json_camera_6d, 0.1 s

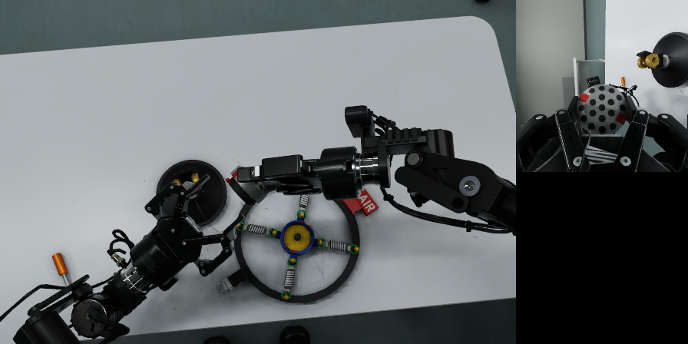R -13 12 857, -95 7 29, 30 24 92, 63. L -51 38 859, 74 -67 -7, -67 -74 11, 78. Camera 1044, 0 -29 -96
{"right": {"position": [-0.013, 0.012, 0.857], "rotation": [0.004, -0.968, 0.252, 0.297, 0.242, 0.924], "gripper": 0.063}, "left": {"position": [-0.051, 0.038, 0.859], "rotation": [0.129, 0.032, 0.991, -0.665, -0.738, 0.110], "gripper": 0.078}}

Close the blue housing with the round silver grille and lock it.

{"right": {"position": [-0.010, 0.013, 0.857], "rotation": [0.006, -0.968, 0.252, 0.299, 0.243, 0.923], "gripper": 0.023}, "left": {"position": [-0.052, 0.042, 0.863], "rotation": [0.130, 0.045, 0.990, -0.671, -0.732, 0.122], "gripper": 0.079}}
